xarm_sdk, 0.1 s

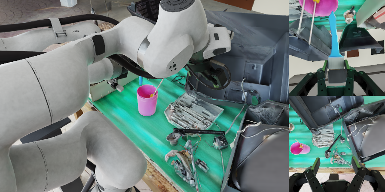R 353 -365 424, 52 -2 -85, -1 -100 2, 85. L 402 -14 310, 94 8 -32, -6 100 6, 46. Camera -179 -629 865, 52 53 -67, 72 -70 0
right.set_servo_cartesian([353.2, -365.1, 423.8, 178.9, -31.3, 0.2])
right.set_gripper_position(848)
left.set_servo_cartesian([402.2, -13.6, 309.5, 168.7, 70.9, 172.9])
left.set_gripper_position(459)

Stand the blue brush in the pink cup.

right.set_gripper_position(849)
left.set_servo_cartesian([391.2, -34.8, 285.7, 168.8, 69.8, 173.5])
left.set_gripper_position(67)
